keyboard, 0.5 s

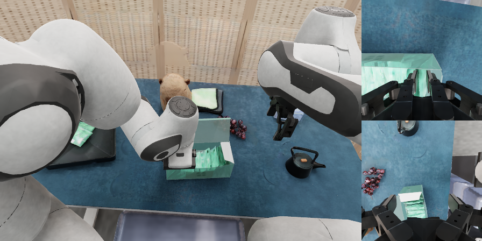R 283 523 447, -2 100 0, -5 0 -100, 85. L 5 734 448, -4 99 13, -100 -3 -7, 16. Camera 832, 2 75 66, 100 -3 0

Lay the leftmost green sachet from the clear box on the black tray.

L> f1
